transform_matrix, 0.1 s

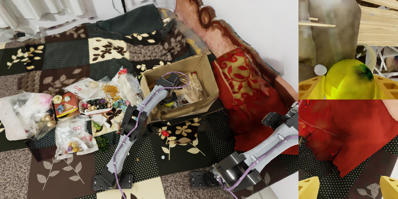R 168 -498 254, 37 -36 -86, -71 -71 -1, 69. L 434 -66 52, 22 -16 -96, 19 -96 20, 49. Camera -106 47 951, 53 0 -85, -2 -100 -2
right matrix: 0.599 -0.709 0.372 0.168 -0.611 -0.705 -0.360 -0.498 0.517 -0.011 -0.856 0.254; gripper: 0.069
left matrix: 0.955 0.192 0.225 0.434 0.230 -0.960 -0.157 -0.066 0.186 0.201 -0.962 0.052; gripper: 0.049

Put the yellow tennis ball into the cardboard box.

right matrix: 0.600 -0.708 0.373 0.169 -0.611 -0.706 -0.358 -0.498 0.517 -0.013 -0.856 0.254
left matrix: 0.957 0.174 0.233 0.435 0.218 -0.959 -0.180 -0.073 0.192 0.223 -0.956 0.056; gripper: 0.007
